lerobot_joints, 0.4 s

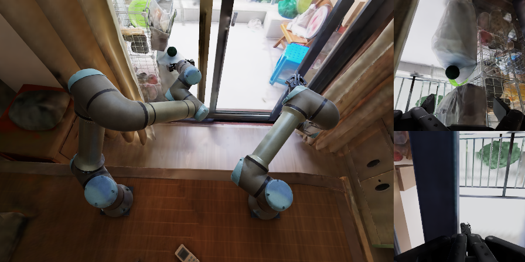R joints 51 -20 83 -261 -61 9, 764 -635 126, 96 -13 26, 14 99 0, 0. L joints 43 -62 99 -161 -37 -49, 720 92 221, 81 30 -50, -35 94 0, 87. Camera -176 -17 1057, 48 -1 -88, 2 -100 2
{"right_j1.pos": 51.2, "right_j2.pos": -19.8, "right_j3.pos": 82.9, "right_j4.pos": -260.6, "right_j5.pos": -60.5, "right_j6.pos": 9.4, "right_grip.pos": 0, "left_j1.pos": 42.7, "left_j2.pos": -61.8, "left_j3.pos": 98.8, "left_j4.pos": -161.3, "left_j5.pos": -37.2, "left_j6.pos": -49.5, "left_grip.pos": 99}

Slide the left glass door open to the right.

{"right_j1.pos": 50.9, "right_j2.pos": -20.0, "right_j3.pos": 83.7, "right_j4.pos": -261.2, "right_j5.pos": -60.4, "right_j6.pos": 9.5, "right_grip.pos": 0, "left_j1.pos": 43.4, "left_j2.pos": -60.4, "left_j3.pos": 97.8, "left_j4.pos": -162.4, "left_j5.pos": -37.5, "left_j6.pos": -48.6, "left_grip.pos": 99}
